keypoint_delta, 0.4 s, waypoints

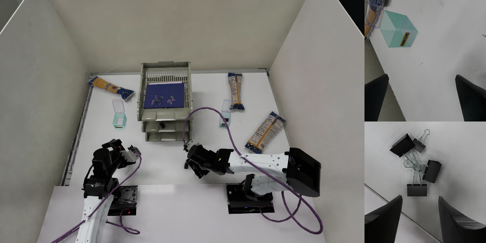R 70 914 280, -36 87 33, 72 3 70, 45. L -307 879 371, 20 46 86, 43 75 -50, 85. Camera 968, -1 86 50, 100 1 0

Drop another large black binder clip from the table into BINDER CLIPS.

R500506496497500490504503497 L500500500
